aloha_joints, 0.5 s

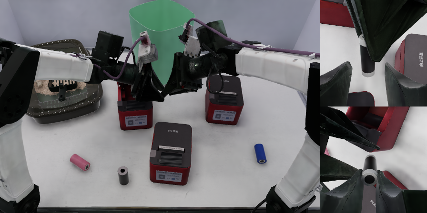R joints 27 92 69 -20 -24 22, 335 -44 172, 41 66 -64, 40 -75 -52, 18. L joints -28 105 67 4 58 29, 340 -18 158, 2 -95 -30, -100 -2 1, 42. Camera -243 3 699, 69 -2 -72, -1 -100 2
[-0.484, 1.826, 1.171, 0.064, 1.005, 0.499, 0.46, 0.476, 1.613, 1.198, -0.355, -0.420, 0.376, 0.20]

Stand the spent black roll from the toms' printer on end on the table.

[-0.438, 1.811, 1.149, 0.023, 1.048, 0.558, 0.46, 0.451, 1.580, 1.226, -0.408, -0.435, 0.353, 0.00]
